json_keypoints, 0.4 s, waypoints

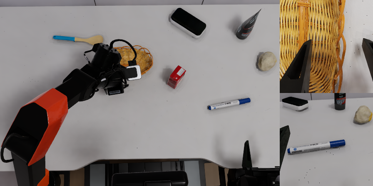R 119 -330 137, 99 -1 10, 0 -100 -6, 94. L 357 59 38, 34 -44 -83, -94 -15 -30, 52. Camera 31 13 909, 30 0 -96, -1 -100 0
{"right": {"points": [-0.7, -329.5, 124.8, 118.6, -273.2, 140.2, 118.6, -387.0, 133.9]}, "left": {"points": [317.2, 111.9, 138.3, 323.8, 53.3, 27.8, 391.2, 64.4, 49.1]}}

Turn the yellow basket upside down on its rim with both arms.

{"left": {"points": [318.2, 111.3, 139.0, 327.2, 53.2, 29.2, 389.7, 63.6, 48.9]}}
